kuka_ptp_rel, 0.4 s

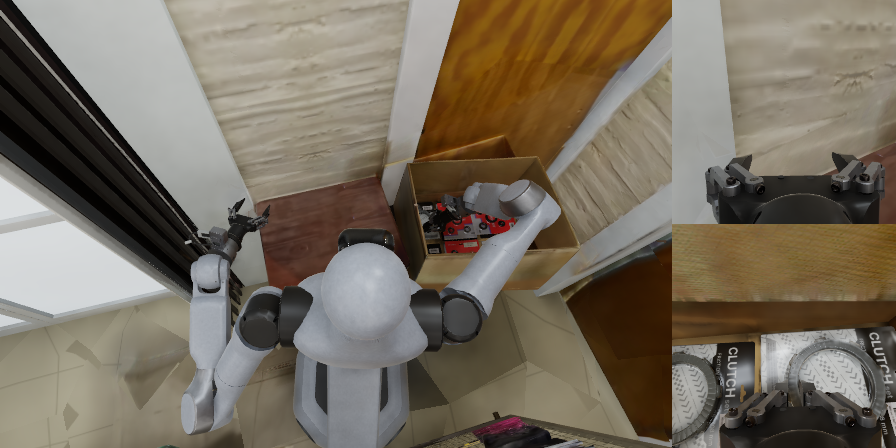R joints -144 -51 50 69 64 23 -42, 471 -283 -156, -1 50 -87, 100 2 0, 13. L joints 100 -62 -72 -135 -42 35 21, 415 324 155, 92 -27 -29, -27 -96 3, 90. Camera -176 34 1165, 45 2 -89, 2 -100 -2

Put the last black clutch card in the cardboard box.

R: PTP_REL {A1 -2.20, A2 -0.77, A3 0.46, A4 -1.66, A5 0.21, A6 0.63, A7 0.56}
R: GRIP(0.0)
